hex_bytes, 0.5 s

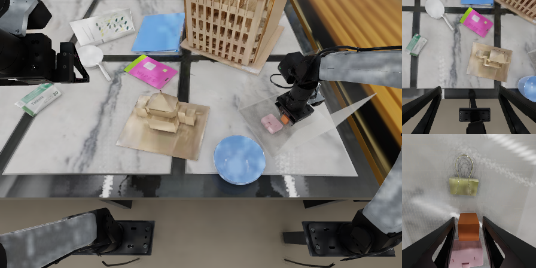R 313 538 373, 16 99 6, 45 -2 -90, 49. L -279 250 269, 1 89 45, 100 -2 3, 98. Camera 556, 0 87 50, 100 0 0

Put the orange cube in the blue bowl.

800800800800800800C29800800800800800800000
